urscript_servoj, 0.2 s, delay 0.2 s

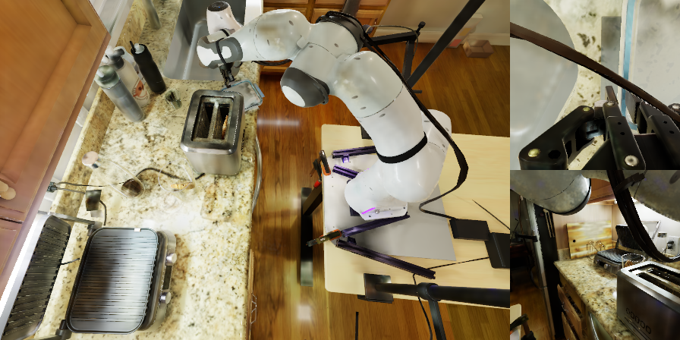R joints -25 54 -21 -75 23 126 -83, 564 -483 22, 0 0 -100, -51 86 0, 16. Camera 380 305 859, 3 -40 -91, -100 -8 0
servoj([-0.4434, 0.9475, -0.3702, -1.3103, 0.4038, 2.1989, -1.4449])
rq_move(209)

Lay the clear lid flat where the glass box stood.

servoj([-0.4435, 0.9475, -0.3702, -1.3088, 0.4038, 2.1966, -1.4449])
rq_move(255)
